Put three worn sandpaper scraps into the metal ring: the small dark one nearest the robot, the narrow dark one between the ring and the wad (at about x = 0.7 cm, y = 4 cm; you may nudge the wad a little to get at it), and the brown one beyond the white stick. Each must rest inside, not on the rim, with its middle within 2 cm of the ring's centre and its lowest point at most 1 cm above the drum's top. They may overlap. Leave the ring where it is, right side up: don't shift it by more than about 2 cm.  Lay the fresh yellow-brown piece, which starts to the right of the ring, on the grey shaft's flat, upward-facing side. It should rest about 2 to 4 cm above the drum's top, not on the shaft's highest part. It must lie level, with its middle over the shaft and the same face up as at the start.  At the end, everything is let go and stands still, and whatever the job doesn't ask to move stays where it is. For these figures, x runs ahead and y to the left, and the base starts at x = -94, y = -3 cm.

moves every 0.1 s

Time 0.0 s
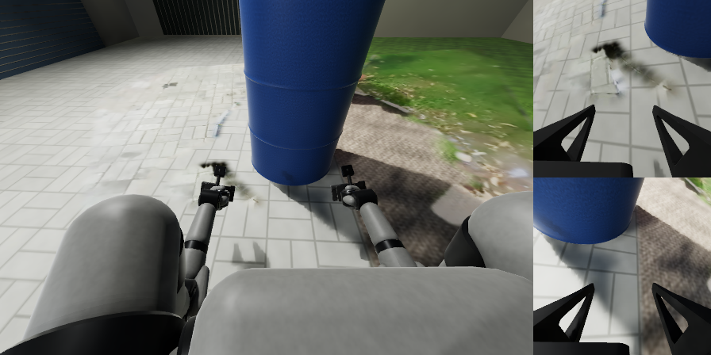C546 R588656384515566574597476501089e577603267 L446657382488566574598521498089e456603265

R500492496 L500491499 B500500498
R501486490498500500500 L501478500500501500500
R501474478496500500500 L501461498499504500500
R503469467495500500500 L502453495497505500500
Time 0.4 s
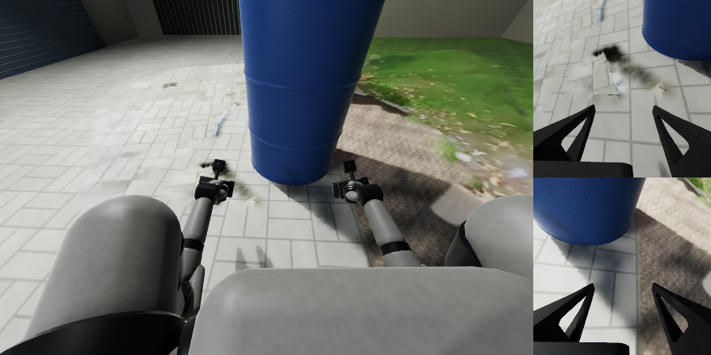C546 R587646380514567573597477502089e579604263 L447646381490568573598521495089e453603264

R505465460494500500500 L502447492497507501500
R505466456493499500500 L503447490496508500500
R503465456493499501500e509502475 L503444489495510501500
R502466456493499501500e508500480 L505442489495512501500
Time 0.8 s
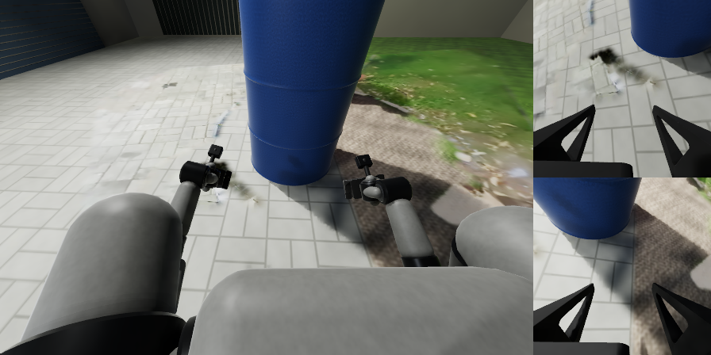C546 R588629364512572568598479505089e585604253 L450626375499574568596519481089e443597264

R501466457493499501500 L505442487495513502500
R501465457493499501500 L504443486494512503500
R501465461493499501500 L505443485493513503500
R503479474495500498500 L502462493497508502500
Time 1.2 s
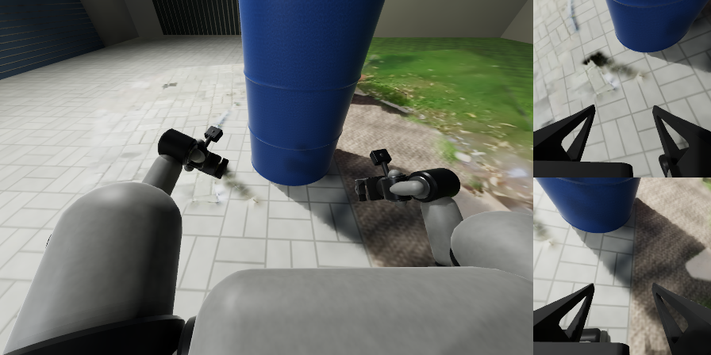C546 R589615349510577563598482507089e592600248 L452606369508579560591519463089e431586267

R507478475491497502500 L501460492497507502500
R503484482493498502500 L503473493497505501500
R507487491499501496500 L501483497
R495497493501501497500 L500492501e496469494
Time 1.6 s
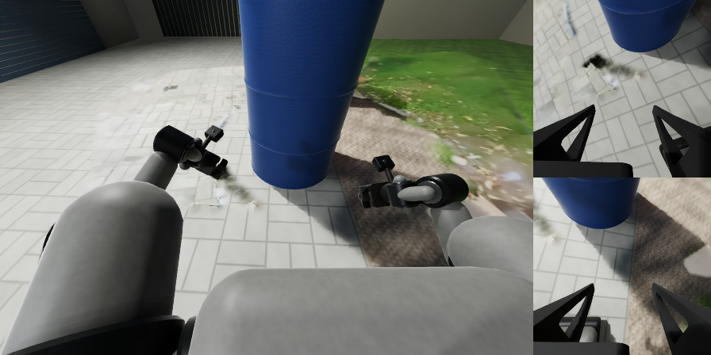C546 R589619345508579560598484509089e595601244 L452608367511581558588518457089e427585267

R502485481493499502500 L502475493497505501500e485452497
R502482483495498503500 L501475492496505501500
R505485491500501497500 L499478500
R496498490501502496500 L500489502
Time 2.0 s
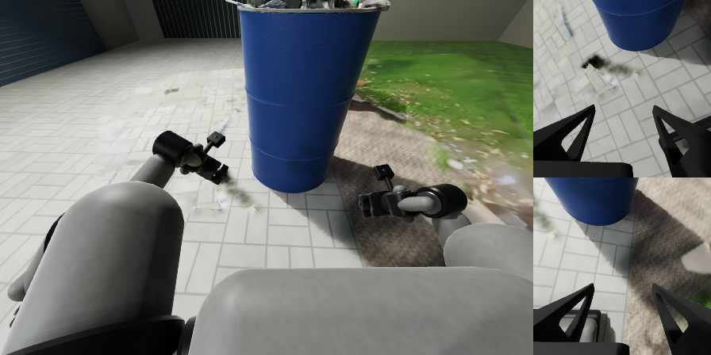C546 R589623340509581558598483509089e596596238 L452610365513583555586518453089e423577265

R499484481494498503500 L502475492497505501500
R502481482496498503500 L502475493497505501500
R505484490500501496500 L501479500e493458499
R494498489500502496500 L500490502e497465498
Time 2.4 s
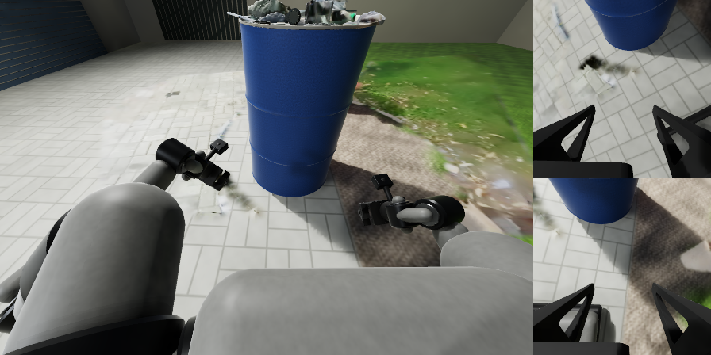C546 R590631337507582557598484510089e599598234 L455618364516584552584516448089e422580264

R499484481495499503500 L500472493497505502500
R501480483496499503500 L500471494498504502500
R504483490500501495500 L501479499
R498483481495498502500 L504469494497506501500
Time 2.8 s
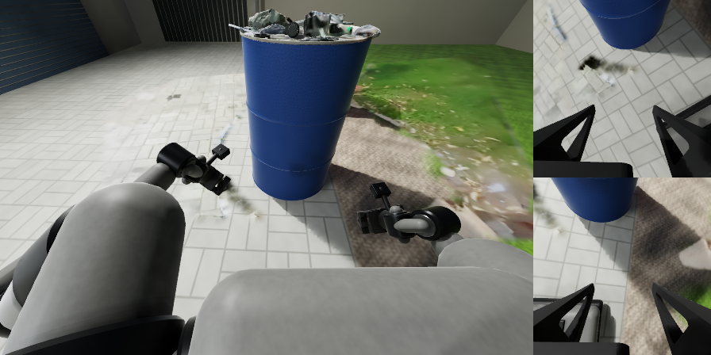C546 R590635331506584554599487510089e599594229 L456620362518586547580515443089e420573265

R500483481496499503500 L501474493497505502500e492453502
R504484491500501496500 L498479500
R493496490500502497500 L499489503
R499483487497500502500 L501472494498504501500
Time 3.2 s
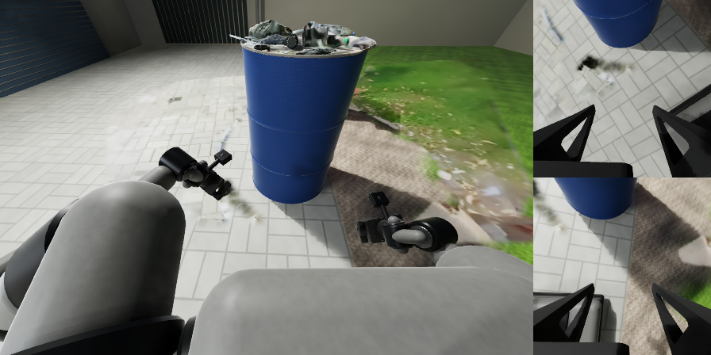C546 R588642327507584553599486510089e599596225 L455626359518588545578515439089e417573263

R500479490498500501500 L502474494498504501500
R502485494500501497500 L501482499
R497482488497498502500 L503471494497506502500
R500482488498500501500 L503473495498506502500
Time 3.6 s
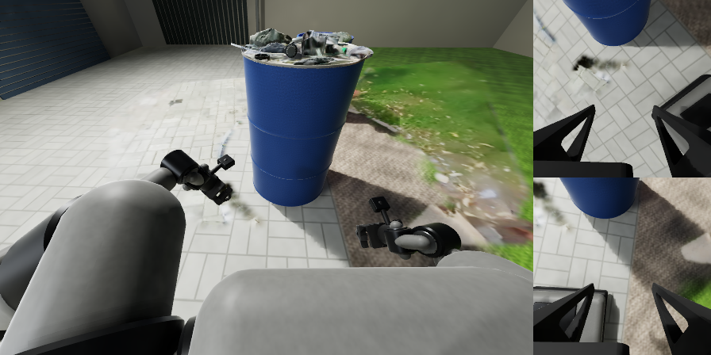C546 R591643324506585552599487509089e600594222 L459627356520590539573512433089e417569264

R502486494500501496500 L499478502501502502500
R497480495498500501500 L499467497499505502500
R499480495499501500500 L502473495498505501500e495458504
R504470498499499500500 L503457494498508503500e492444506
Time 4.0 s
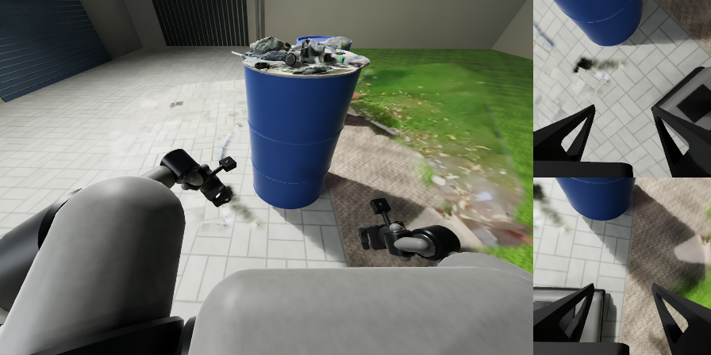C546 R589644322507585552599486509089e598593220 L457627352520592535568512428089e414564263

R497478495499500500500 L500468497498505503500
R502470499500500499500 L502457494498507503500
R497478497499500500500 L501470494498505502500
R501471499499499500500 L503459492497507503500
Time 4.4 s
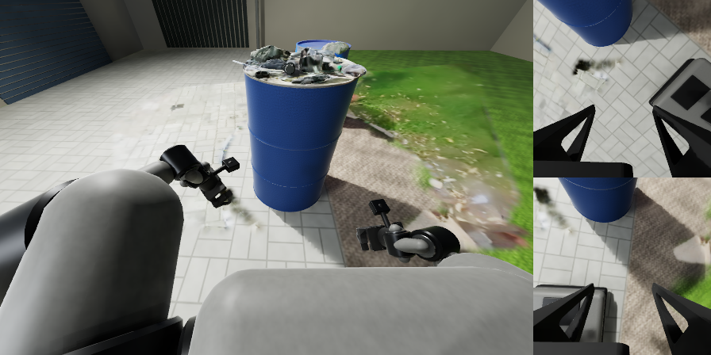C546 R586643326506585552599487510089e597591224 L457623352521593529562510422089e410556268

R501477497500500498500 L500471495498505502500
R502471498499500499500 L501458493498507504500
R499478497499501499500 L500469495498505503500
R500472498499500501500 L503457493498507503500e498447504
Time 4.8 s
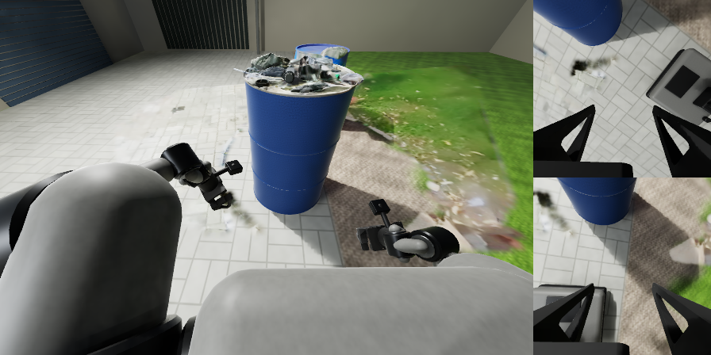C546 R589643323507585552599486509089e599591221 L462621346520596522554508416089e413551267

R499478497499500500500 L500469496499505503500e499456504
R503471499499499499500 L501456495499507504500
R500478497499500498500 L502468498499505502500
R501471498499500500500 L504458494498507503500
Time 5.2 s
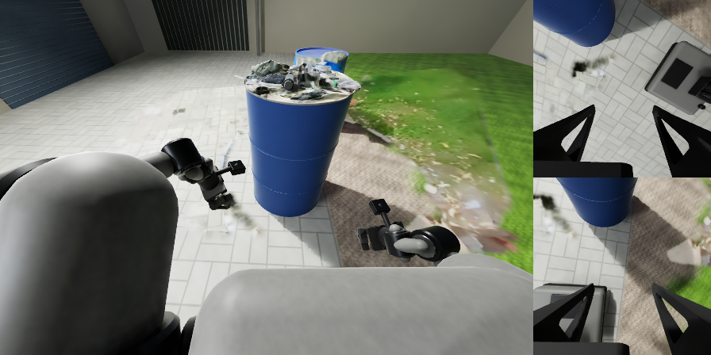C546 R586648323507585552599486509089e596596222 L460624344518597517546507412089e409550269

R499477497499500500500 L500470495498505503500
R502470499499500500500 L504458493498507503500
R501478497500500498500 L500470496499505503500e502458503
R502471498499499499500 L502459493499507504500e502448502
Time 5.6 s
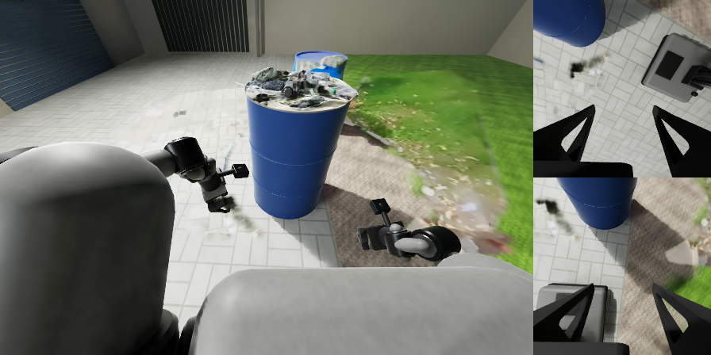C546 R592643323507585552599487509089e602591222 L467617339516598510538504407089e415541270

R499477496499500499500 L499468498500504503500
R501471498499500500500 L503455497500507504500
R499478496499501499500 L501469497499505503500
R501472498498500500500 L505458493498507503500
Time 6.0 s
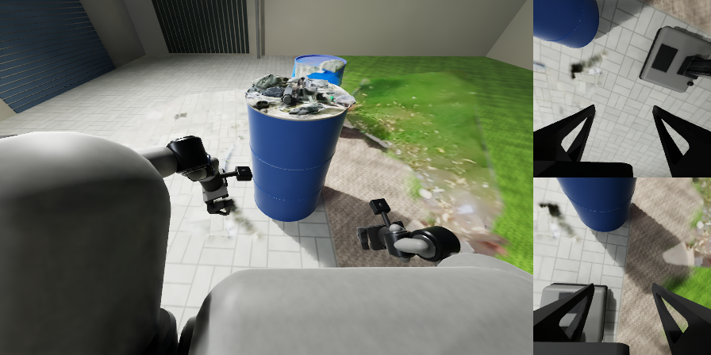C546 R591646323508585553599486509089e600595221 L467618336513599507530503405089e415540270

R499478496499500499500 L500469496499505503500
R500471499499499500500e506468501 L503458494499507504500e504451501
R500477498500500499500 L501470496500504503500e504458503
R501471498499499500500 L504456498500506503500
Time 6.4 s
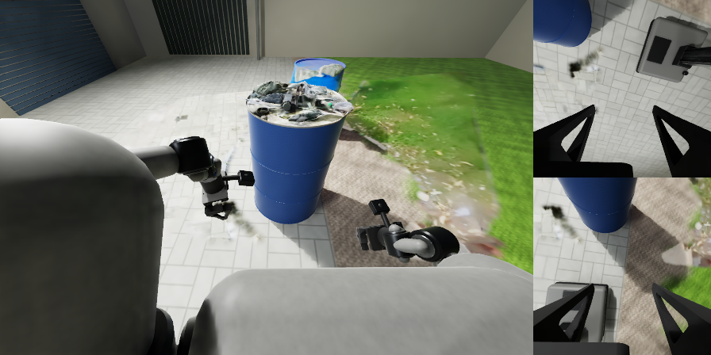C546 R588641323507585553599486509089e598590222 L465611332508600502523500403089e413529271

R500478497499501499500 L502467501501505502500
R501472498498500501500 L503458497500506503500
R499480496499500499500 L502470498500504502500
R502471499499499499500 L504459496500505503500e505455500
